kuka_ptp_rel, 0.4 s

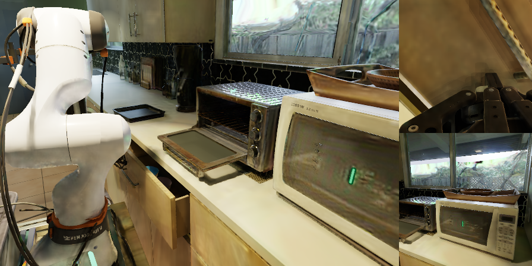R joints 85 30 -1 -126 -82 133 94, 185 525 156, 73 10 -68, -62 52 -59, 1. Camera 20 -596 685, 42 84 -34, 90 -44 0

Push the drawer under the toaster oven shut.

PTP_REL {A1 -1.28, A2 0.75, A3 -1.70, A4 0.31, A5 -3.72, A6 0.70, A7 -3.47}
